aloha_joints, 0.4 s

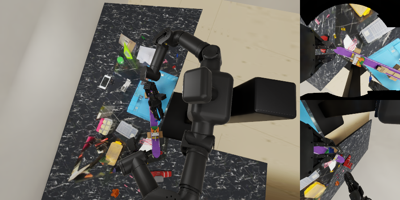R joints 114 -143 -79 -108 -20 -14 39, 192 128 180, -48 74 -47, 65 66 37, 26. L joints 20 125 -1 -127 80 55 -34, 221 375 194, -31 -10 -94, -72 -62 31, 19. Camera 245 211 1259, 4 -19 -98, -98 -21 0
[0.341, 2.181, -0.016, -2.224, 1.391, 0.965, -0.596, 0.18, 1.990, -2.487, -1.372, -1.891, -0.346, -0.247, 0.681, 0.24]

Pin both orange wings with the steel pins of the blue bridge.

[0.341, 2.181, -0.016, -2.224, 1.391, 0.966, -0.596, 0.18, 2.052, -2.554, -1.383, -1.915, -0.542, -0.093, 0.507, 0.17]
